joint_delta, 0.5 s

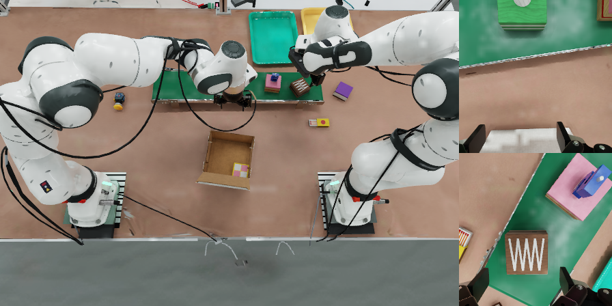R joints -10 1 30 -140 -3 142 -97, 450 -359 153, 0 0 -100, 87 49 0, 87. L joints -52 25 -10 -105 5 132 -56, 306 -43 152, 1 -2 -100, -14 -99 2, 86. Camera -224 -12 1124, 33 -2 -95, -1 -100 1

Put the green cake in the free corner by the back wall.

R500500500500500500500501 L527601517670504418553500
